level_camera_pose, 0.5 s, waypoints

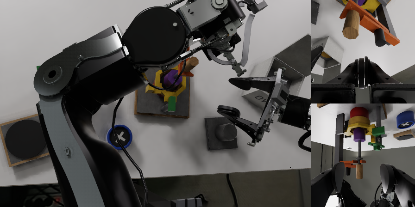R 287 510 121, -78 49 39, -45 -1 -90, 64. L 233 464 219, 40 88 26, -55 1 83, 0. Camera 707, 24 95 18, 97 -25 0
R572628280422549539455499410064 L558616305540588526445501583000

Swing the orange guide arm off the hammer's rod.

R572628280422549539456499410065 L555623305539588527443500582000
